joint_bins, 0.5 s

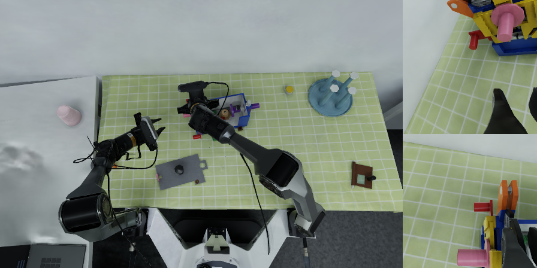R joints 52 120 -107 -32 52 53, 411 62 179, 63 12 -77, 18 -98 0, 16. L joints 11 84 -34 91 -44 -20, 337 204 142, 60 -58 -55, -79 -34 -50, 29. Camera -4 -1 999, 33 5 -94, 0 -100 -6

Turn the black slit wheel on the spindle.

126 135 126 125 122 128 43 128 128 128 128 128 128 72
